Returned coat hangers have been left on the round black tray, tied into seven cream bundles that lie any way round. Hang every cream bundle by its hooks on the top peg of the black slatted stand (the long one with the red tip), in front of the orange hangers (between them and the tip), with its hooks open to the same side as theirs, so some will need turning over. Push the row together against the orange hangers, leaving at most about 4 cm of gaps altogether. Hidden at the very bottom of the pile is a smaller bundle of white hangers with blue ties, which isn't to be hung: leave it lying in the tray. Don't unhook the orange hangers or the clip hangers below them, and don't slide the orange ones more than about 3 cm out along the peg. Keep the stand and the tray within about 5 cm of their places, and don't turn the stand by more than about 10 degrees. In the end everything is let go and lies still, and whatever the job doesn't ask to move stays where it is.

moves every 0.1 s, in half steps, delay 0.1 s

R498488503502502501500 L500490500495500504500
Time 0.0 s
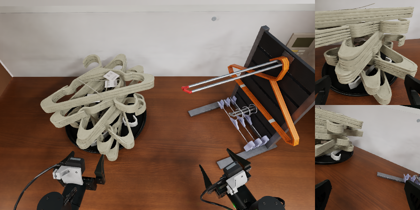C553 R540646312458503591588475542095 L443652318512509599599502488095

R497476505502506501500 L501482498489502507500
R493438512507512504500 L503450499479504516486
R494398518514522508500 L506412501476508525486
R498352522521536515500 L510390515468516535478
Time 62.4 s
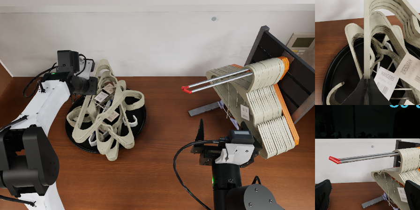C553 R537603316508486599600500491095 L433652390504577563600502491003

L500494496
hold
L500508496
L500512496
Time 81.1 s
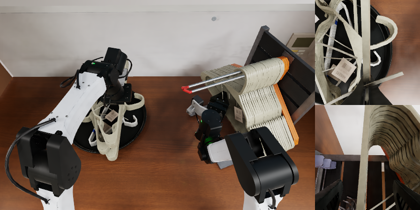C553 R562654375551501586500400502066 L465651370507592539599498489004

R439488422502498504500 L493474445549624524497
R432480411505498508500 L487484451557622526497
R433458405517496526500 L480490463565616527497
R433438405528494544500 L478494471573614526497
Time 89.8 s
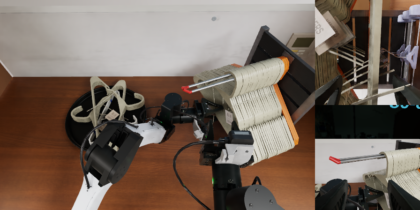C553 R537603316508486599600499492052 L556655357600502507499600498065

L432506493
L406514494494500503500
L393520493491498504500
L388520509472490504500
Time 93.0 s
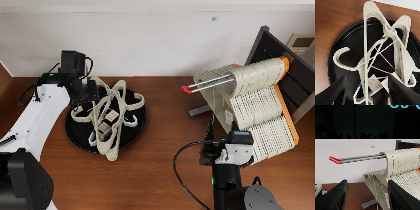C553 R537603316508486599600499492052 L434644373487583555597499524052

L499508497
L499506497
L501506498
L501504498
L501504498
L501504498
L501504498
L501504498
L501504498
L501504498
L501504498
L501504498
L501504498
L501504498
hold
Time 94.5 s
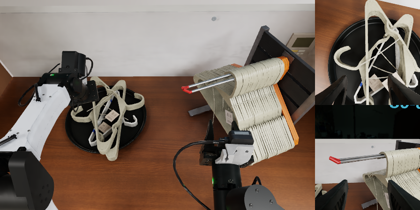C553 R537603316508486599600499492052 L434645372486583554597500525052

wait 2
L500514504497500498500
L498528508494500499500
L495562516489500496500
L494586522485500494500
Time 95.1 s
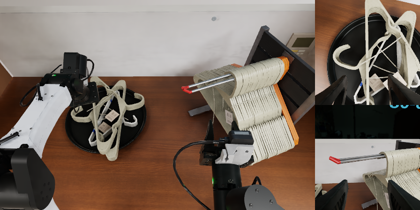C553 R537603316508486599600499492052 L433649373486585551597501525052

L494608526483500493500
L496618526483500490500
L500602521489500491500
L502582517495502492500
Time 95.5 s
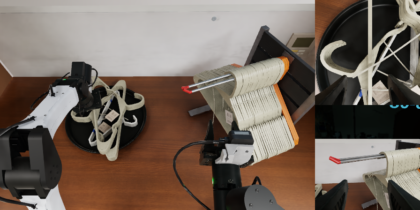C553 R537603316508486599600499492052 L431667376486590542596502527052

L505552512499502495500
L506532510
L505516508501502494491
L505506508503502495491
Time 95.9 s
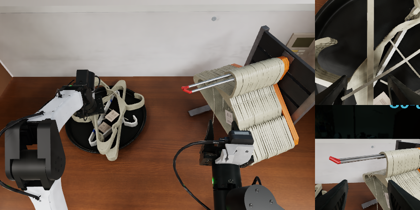C553 R537603316508486599600499492052 L431677377487591540596502527050

L504502505503502495488
L504500505502502497492
L506500506502502497488
L505498508502502497491
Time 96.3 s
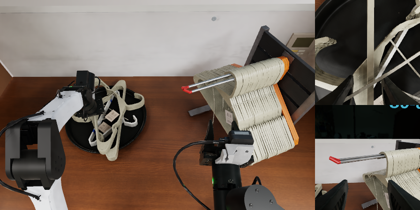C553 R537603316508486599600499492052 L431677377487591540596501527032

L503498506502502497488
L501500505502502497492
L501498505501500498476
L501500503500500500479
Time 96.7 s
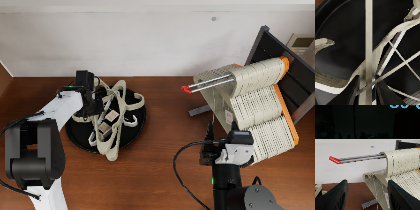C553 R537603316508486599600499492052 L431678378489591541596500527013

L501498503500500500495
hold
L501492503
L501488503
L501472503
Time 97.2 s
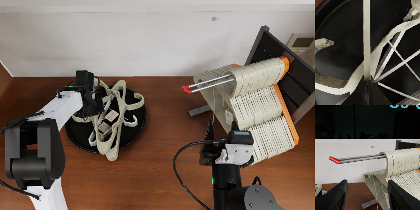C553 R537603316508486599600499492052 L431678378489591541596499526003

L501458503
L500444507
L500434512506500501498
L502434517511500502498
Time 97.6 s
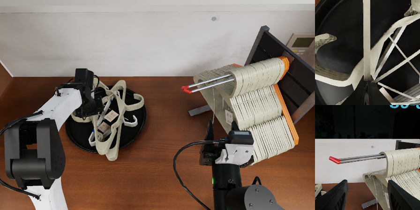C553 R537603316508486599600499492052 L431675376489593536596501526003

L501438519512500500498
L501450514512500500498
L501454514512500500498
L501458514512500500498
